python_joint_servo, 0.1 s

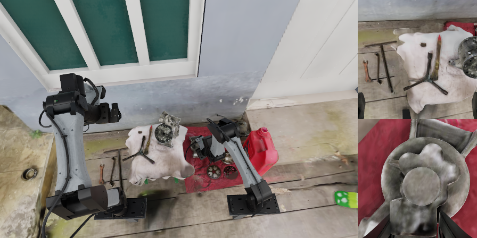R joints 21 169 66 48 -5 -7, 386 -111 -279, 50 29 -81, 50 -87 -1, 41. L joints 13 75 94 -83 14 7, 270 298 295, 46 -14 -88, 0 -99 16, 98. Camera -154 36 900, 56 -1 -83, -3 -100 -1
right.servo_j([0.373, 2.948, 1.147, 0.842, -0.089, -0.118])
right.gripper.move(0.041)
left.servo_j([0.219, 1.316, 1.640, -1.456, 0.239, 0.125])
left.gripper.move(0.098)

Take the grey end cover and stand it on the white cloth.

right.servo_j([0.373, 2.935, 1.139, 0.840, -0.091, -0.119])
right.gripper.move(0.000)
